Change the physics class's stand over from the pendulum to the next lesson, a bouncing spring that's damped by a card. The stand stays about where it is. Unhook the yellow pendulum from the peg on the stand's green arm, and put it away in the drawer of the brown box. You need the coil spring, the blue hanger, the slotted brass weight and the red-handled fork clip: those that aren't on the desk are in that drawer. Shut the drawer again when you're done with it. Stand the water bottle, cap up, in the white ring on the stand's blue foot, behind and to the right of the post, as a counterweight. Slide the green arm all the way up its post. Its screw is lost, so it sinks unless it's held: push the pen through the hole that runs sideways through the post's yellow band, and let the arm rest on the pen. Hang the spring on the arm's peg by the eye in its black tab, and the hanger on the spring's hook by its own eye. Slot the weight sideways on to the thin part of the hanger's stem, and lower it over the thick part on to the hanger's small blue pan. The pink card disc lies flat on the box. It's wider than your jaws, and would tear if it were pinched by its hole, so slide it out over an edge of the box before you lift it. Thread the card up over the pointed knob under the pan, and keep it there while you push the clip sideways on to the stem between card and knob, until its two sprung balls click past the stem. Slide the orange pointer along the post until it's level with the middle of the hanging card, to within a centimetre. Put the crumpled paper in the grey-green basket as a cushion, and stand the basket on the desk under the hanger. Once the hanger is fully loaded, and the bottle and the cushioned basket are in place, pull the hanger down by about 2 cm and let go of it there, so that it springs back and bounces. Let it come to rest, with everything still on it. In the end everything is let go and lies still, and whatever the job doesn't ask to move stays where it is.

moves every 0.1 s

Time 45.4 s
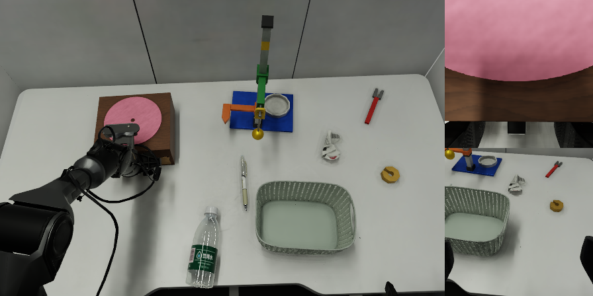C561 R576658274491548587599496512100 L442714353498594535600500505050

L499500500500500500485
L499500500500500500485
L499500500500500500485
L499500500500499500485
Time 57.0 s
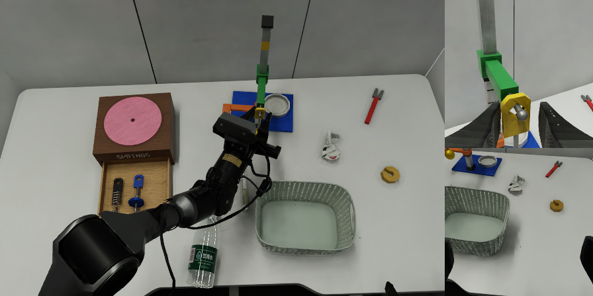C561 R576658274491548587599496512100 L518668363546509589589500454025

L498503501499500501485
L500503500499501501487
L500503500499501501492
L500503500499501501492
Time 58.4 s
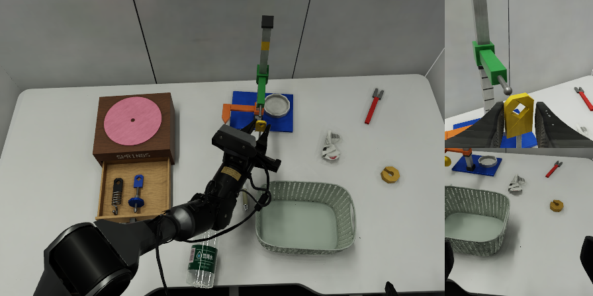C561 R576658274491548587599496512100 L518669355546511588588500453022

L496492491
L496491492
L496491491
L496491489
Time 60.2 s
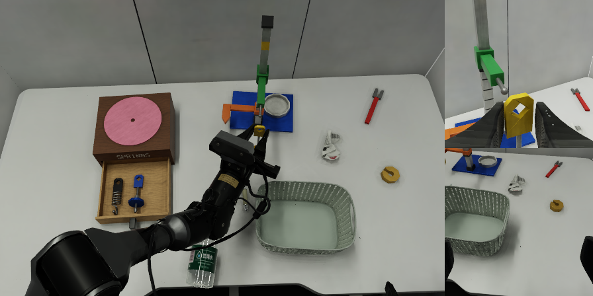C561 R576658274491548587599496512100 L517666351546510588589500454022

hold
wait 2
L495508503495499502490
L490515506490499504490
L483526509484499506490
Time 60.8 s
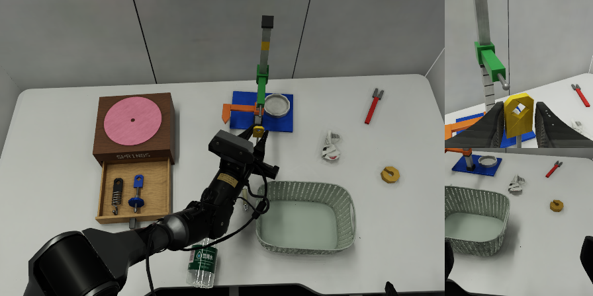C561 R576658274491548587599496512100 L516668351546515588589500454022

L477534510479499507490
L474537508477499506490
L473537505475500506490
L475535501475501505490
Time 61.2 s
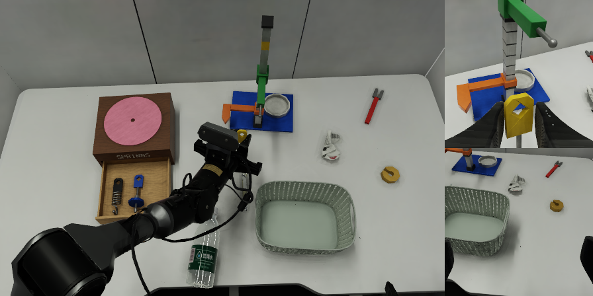C561 R576658274491548587599496512100 L507678354542538582590494456022

L476533497475502503490
L479529495475502502490
L480527494475502502490
L481523493475502502490
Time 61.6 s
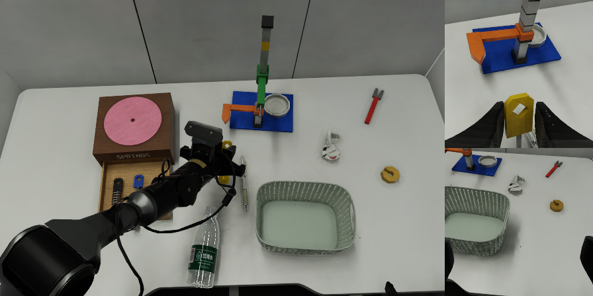C561 R576658274491548587599496512100 L499689352542561568590485458022

L482519493475502501490
L480517494475500503490
L476516494475499505490
L471517495476497507490
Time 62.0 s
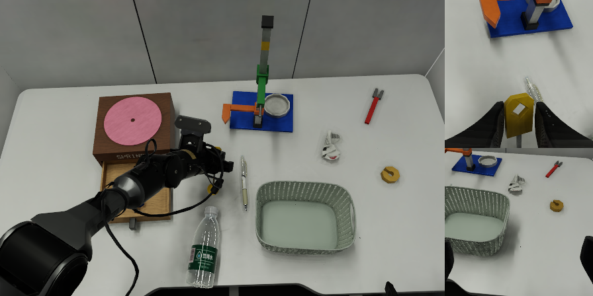C561 R576658274491548587599496512100 L492693350541576550590477463022

L468518495476496508490
L463519496476494509490
L459518497476492511490
L455516497478490512490
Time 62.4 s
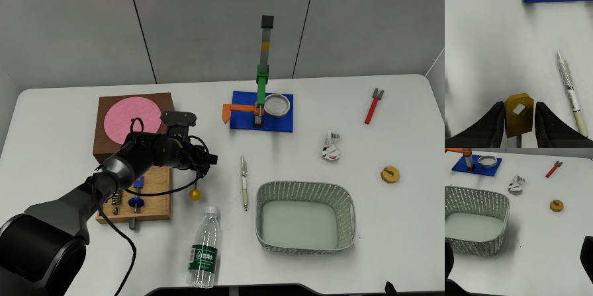C561 R576658274491548587599496512100 L481696349531589533594477475022

L452514497479489513490
L452511496481488513490
L456509496483488512490
L464507495486490511490
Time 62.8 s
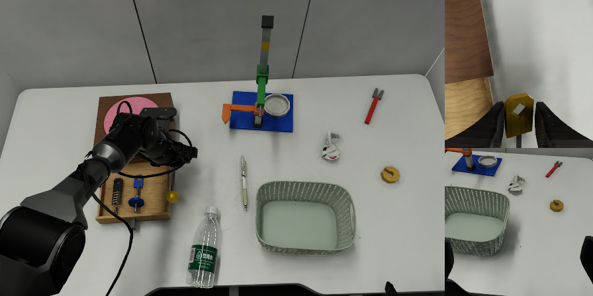C561 R576658274491548587599496512100 L467698349516597520598486490022

L470505495489492509490
L474505495490493508490
L477504496492493507490
L480504496492494506490
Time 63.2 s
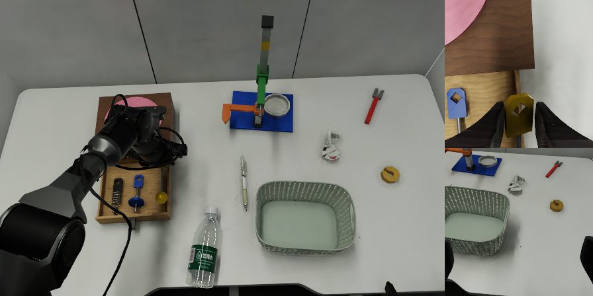C561 R576658274491548587599496512100 L461698348508599514600492498022

L483504497493495505490
L486504496494496504490
L487504496494496504490
L486504496494496504490
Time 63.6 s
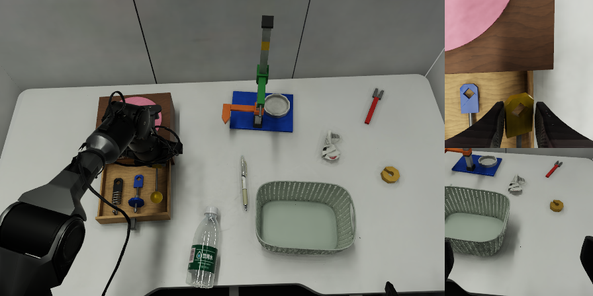C561 R576658274491548587599496512100 L458698348505599511600495501022

L486504497494496504490
L487504496495497504490
L490504497496497503490
L493504497496498502490
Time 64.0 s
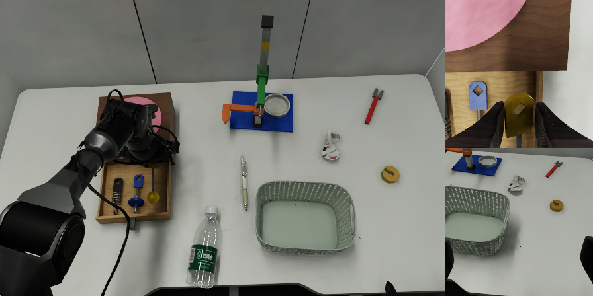C561 R576658274491548587599496512100 L455698348502599510600497503022

L494504497496498502490
L495504497496499502490
L495504497496499502490
L495504497497499501490
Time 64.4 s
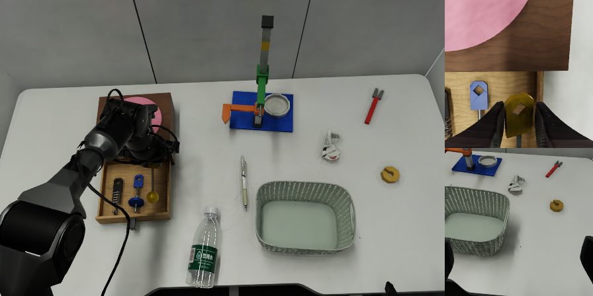C561 R576658274491548587599496512100 L455698348502600509600498504022

L495504497497499501490
L495504497497499502490
L495504496496499502490
L495504496496499502490
L495504496496499501490
L495504497497499501490
L495504497497499501490
L495504497497499502490
L495504496496499502490
L495504496496499501490
L495504496496499501490
L495504497497499501490
L495504497497499502490
L495504497497499502490
L495504496496499501490
L495504496496499501490
L495504496496499501490
L495504497497499501490
L496504496497499501490
L497504497497499501490
L497503497497499501490
L497503497497499501490
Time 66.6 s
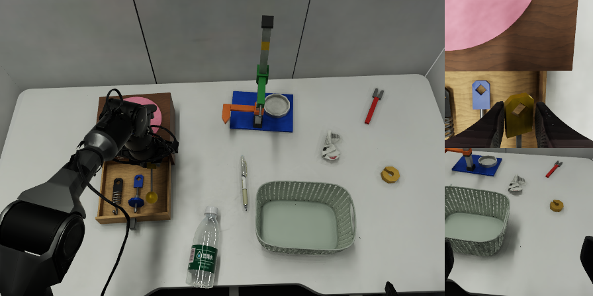C561 R576658274491548587599496512100 L455698348502600509600498504022

L497503497
L497503498
L497503498
L497503498
L497503498
L498513498497499501490
L498522498496499502490
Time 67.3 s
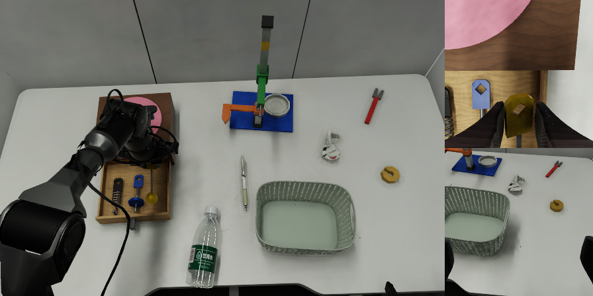C561 R576658274491548587599496512100 L454699347501600507600498504022

L499529499495499502490
L498531499495499502490
L499527500497499501490
L499522501
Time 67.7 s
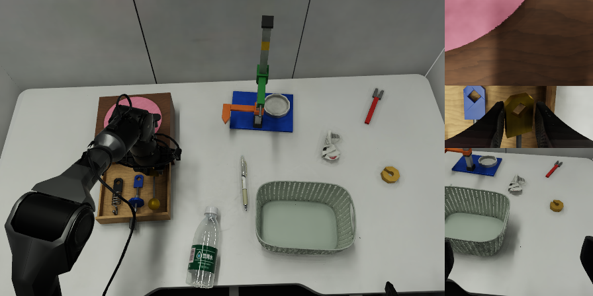C561 R576658274491548587599496512100 L454708347500600502600500505022

L499518500
L498515499
L498511499
L498508499
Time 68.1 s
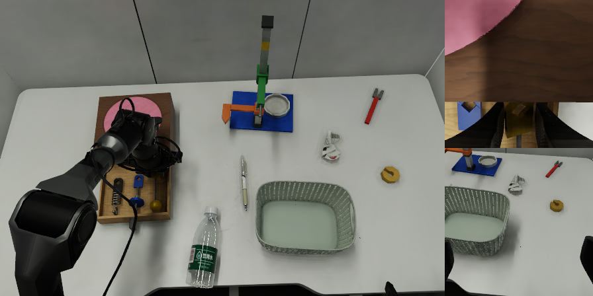C561 R576658274491548587599496512100 L455711347500600503600500505022

L498506498
L498505498
L498505498499500501514
L498504498499500501513
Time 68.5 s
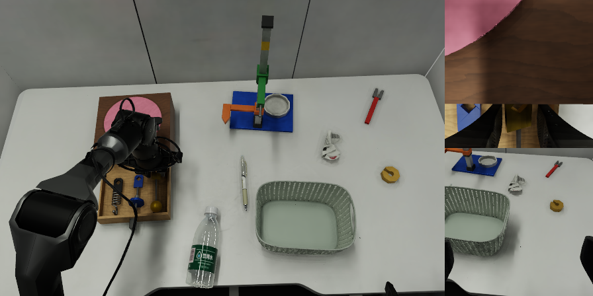C561 R576658274491548587599496512100 L455711347500600503600500505029

L498504498499499500509
L498504498
L498504498
L498504498
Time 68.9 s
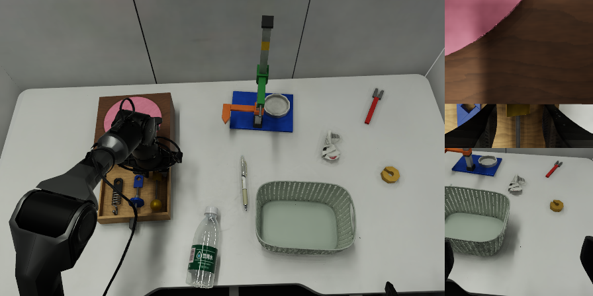C561 R576658274491548587599496512100 L455711347500600503600500505034

L498493497
L498481496
L499468486
L500455477501500500500
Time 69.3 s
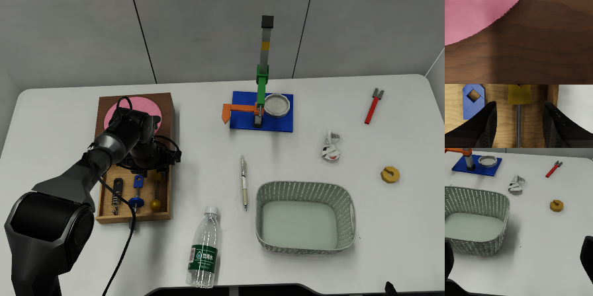C561 R576658274491548587599496512100 L454706345500600503600500505034

L500454473502500500500
L501459470502500500500
L501471475
L500479480
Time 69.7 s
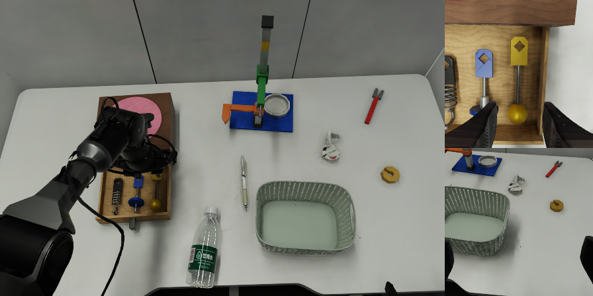C561 R576658274491548587599496512100 L455693338501600506600499506034

L500488488
L500493492
L500496494
L501497495
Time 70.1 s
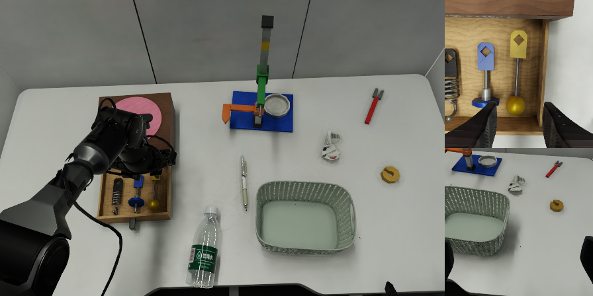C561 R576658274491548587599496512100 L454692337501600506600499506034

L501497495
L501497496
L500497496
L500497496
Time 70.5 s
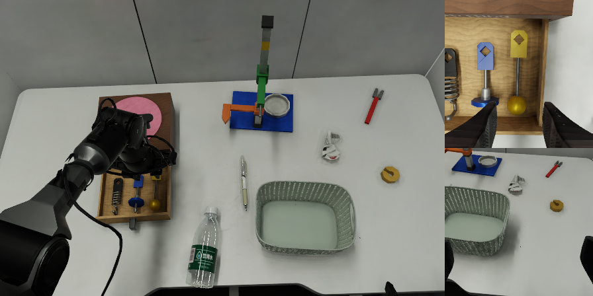C561 R576658274491548587599496512100 L455692337501600506600499506034

L500497496
L500497496
L500497496
L500497496
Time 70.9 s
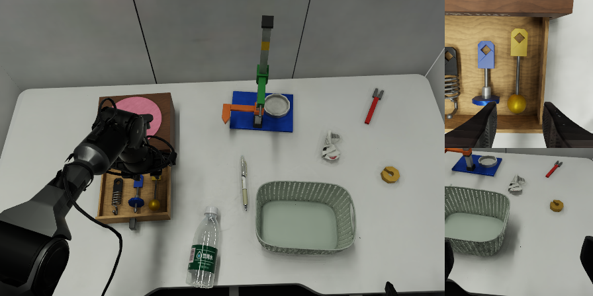C561 R576658274491548587599496512100 L455691336501600506600499506034

L501498497
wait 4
R500499500
R498497501499499501500
R497494503497499503500
R494491505495498505500
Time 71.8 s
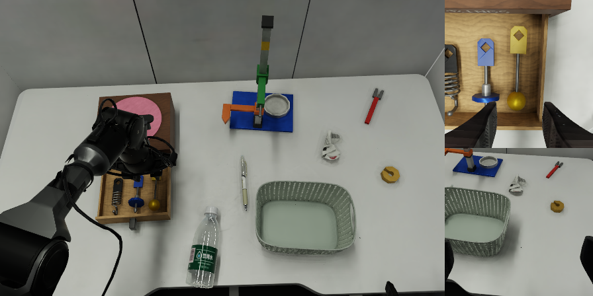C561 R576657275490548587599498512100 L455691336500600505600499505034

R492488509492497507500
R489486512490497508500
R486485515488497509500
R483484518486497510500
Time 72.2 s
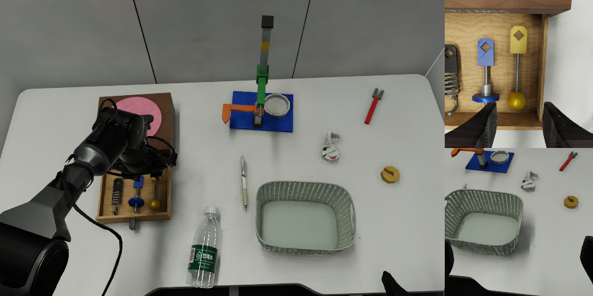C561 R572652278483556581598508516100 L455691336500600505600499505034

R479484521484496510500
R475485525483496510500
R471487528481497510500
R466490531480498509500
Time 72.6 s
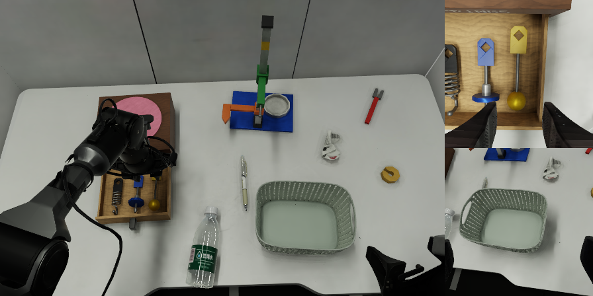C561 R564646286473567569596522517100 L455691336500600505600499505034

R460494533479498509500
R454499535478499508500
R451505536478500505500
R445512534478500504500
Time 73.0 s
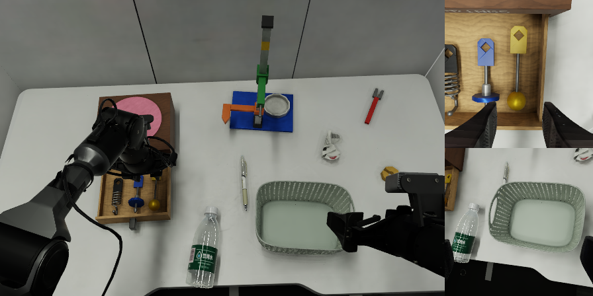C561 R549645298466579551594532513100 L455691336500600505600499505034

R440518531477500502500
R436524527478501501500
R434531522478501499500
R433538517479502498500
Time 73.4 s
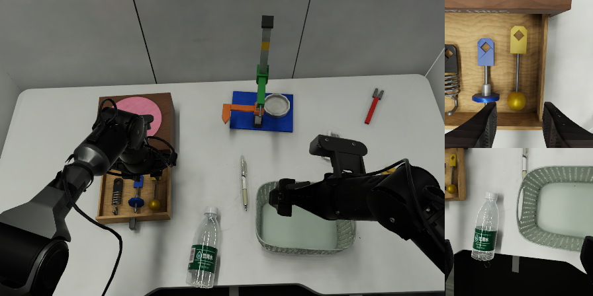C561 R528654307466589530594535504100 L455691336500600505600499505034

R434542511480503497500
R436546505481503495500
R439549500482503494500
R443551495484503493500
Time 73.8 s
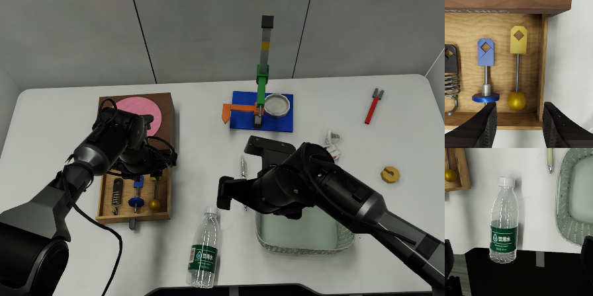C561 R506669310471595512595530495100 L455691336500600505600499505034

R449551490486503493500
R455549487487503493500
R462546486489503493500
R469541486491502494500
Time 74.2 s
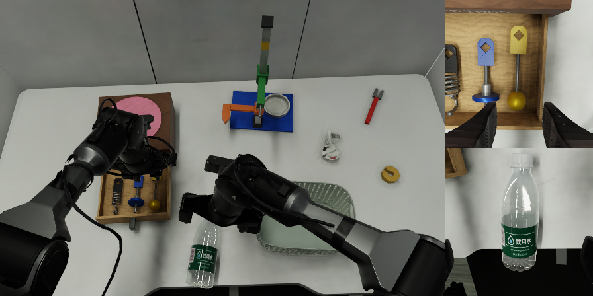C561 R491684306479598501597521489100 L455691336500600505600499505034

R476534487492502494500
R483527489494502495500
R489518492496501497500
R495510494497501498500
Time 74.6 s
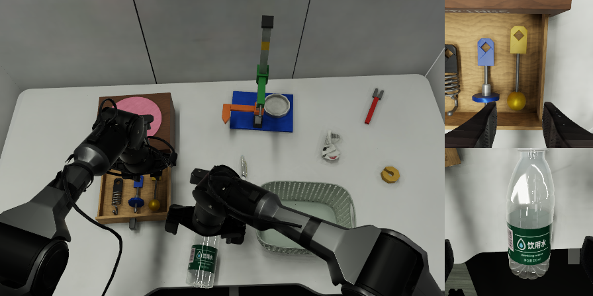C561 R486692303482598496598517487100 L455691336500600505600499505034

R498506496
R500504497
R500504498
R500504497
R500504497
R500504497
R500504498
R500504497
R500504497
R500504497
R500504497
R500504497
R500503498
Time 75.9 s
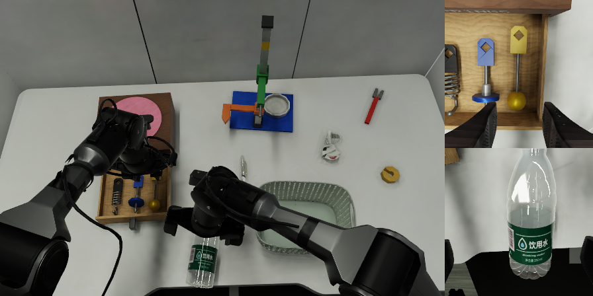C561 R485693303482598495598517486100 L455691336500600505600499505034

R500502499
hold
hold
hold
R502512498498500497491
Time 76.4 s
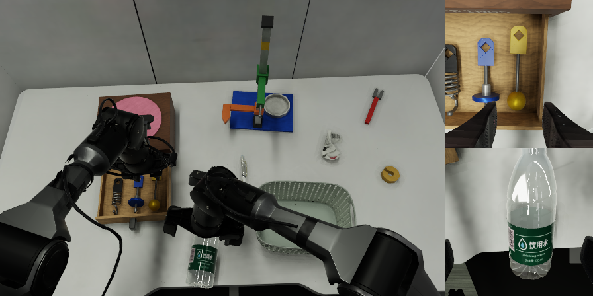C561 R485693303483598495598516486098 L455691336500600505600499505034

R502523498496500494491
R502532498495501492482
R503535498495501492486
R503529499496501494493
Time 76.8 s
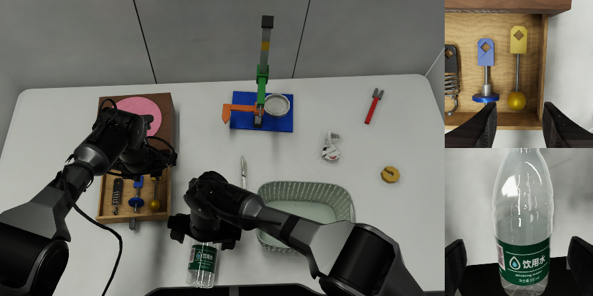C561 R486703302491599489598508484079 L455691336500600505600499505034

R502524500497500495500
R500520501498500496500
R500518501499500496500
R501517501499500497500
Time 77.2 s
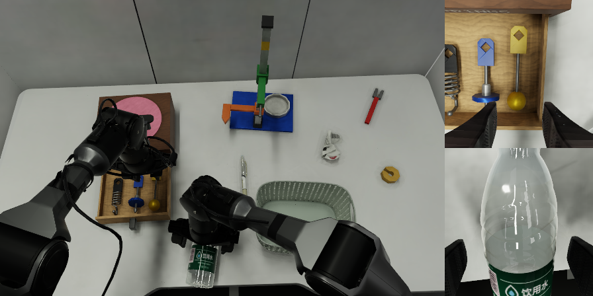C561 R486710301495599486599503484078 L455691336500600505600499505034

R501515500499500497500
R501509501
R500504502
R500501502
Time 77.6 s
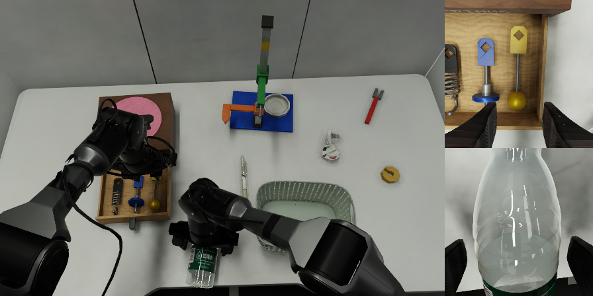C561 R486714301497599485599501484078 L455691336500600505600499505034

hold
R501500502501499500491
R501500501500499500491
R501500501500499500482
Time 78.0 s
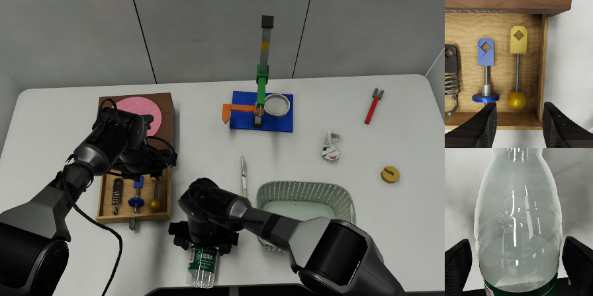C561 R486713301497599485599501484067 L455691336500600505600499505034

R501500501500500499482
R501500501500500499482
R501500501501500500482
R501500502501499500491
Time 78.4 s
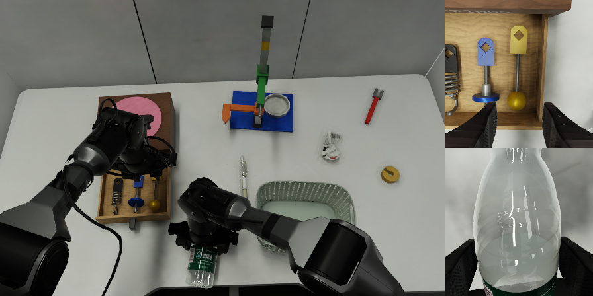C561 R486713301497599485599500484061 L455691336500600505600499505034

R501500501501500500491
R501488501502500502491
R501477501503499504490
R502462501505500506490
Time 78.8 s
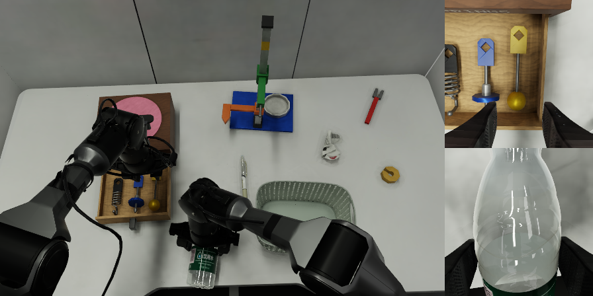C561 R486712301497599485599500484061 L455691336500600505600499505034

R500448502507500509490
R498440503508500512490
R499440502508500513490
R500452501507499511490
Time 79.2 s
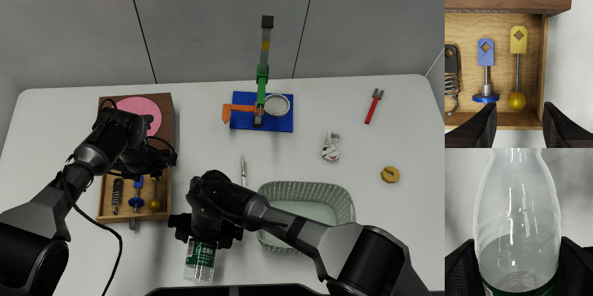C561 R486697301487599492598511484061 L455691336500600505600499505034

R500462502506500509490
R500476502504499506490
R499484502503500505490
R499488502502500504490
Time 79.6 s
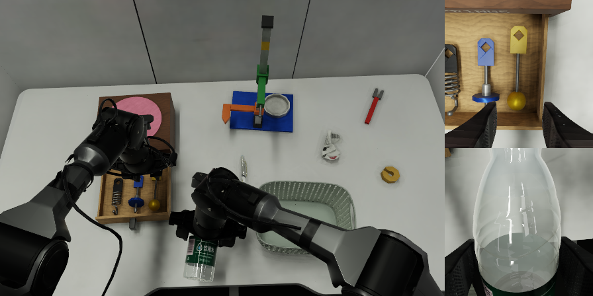C561 R487692301484599494598514484061 L455691336500600505600499505034

R498488503502500504490
R497487504503500504490
R497487503503500504490
R497487503503500504490
R497487503503500504490
R497487503503500504490
R497487504503500504490
R497487503503500504490
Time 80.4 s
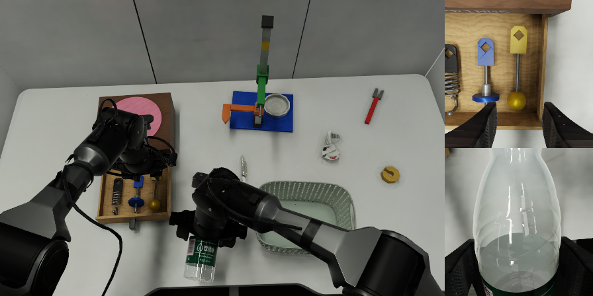C561 R487692301484599494598515484061 L455691336500600505600499505034

R498489503502500504490
R498491503502500503490
R498492503502500503490
R498492503502500503490
R498492503502500503490
R498492503502500503490
R498492503502500503490
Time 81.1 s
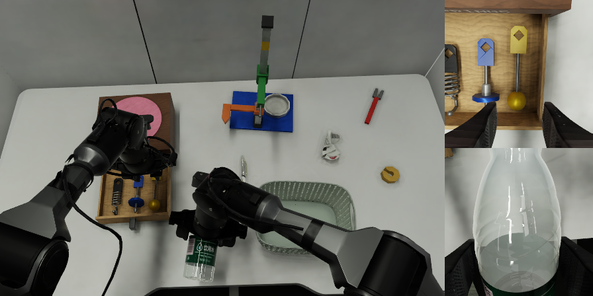C561 R487691301483598495598516484061 L455691336500600505600499505034

R498492503502500503490
R498493502501500503490
R499496502
hold
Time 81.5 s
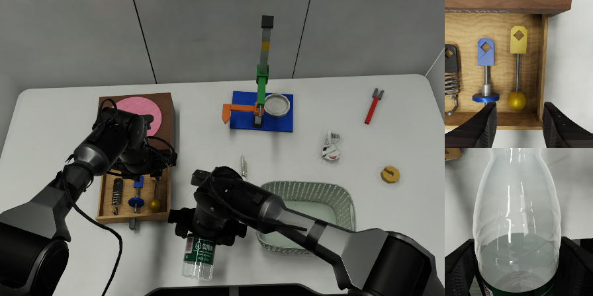C561 R486689301481598496597518485061 L455691336500600505600499505034

hold
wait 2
R507490495505498500490 L501501513505502499500
R513480490510497501490 L502501525510503498500
R519471486514496501490 L502500536515505497507
